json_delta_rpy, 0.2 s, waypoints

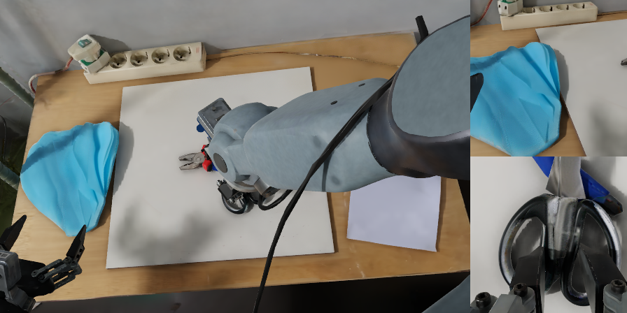R 519 -65 21, 22 16 -96, 63 -78 1, 24. L 419 208 135, 96 -14 -26, -15 -99 0, 101. Camera 153 -189 849, 46 15 -88, 6 -99 -14

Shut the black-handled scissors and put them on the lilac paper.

{"right": {"position": {"x": 1.2, "y": -20.0, "z": 30.0}, "rotation": {"roll": -0.6, "pitch": -0.1, "yaw": 0.1}, "grip": 0.08}}
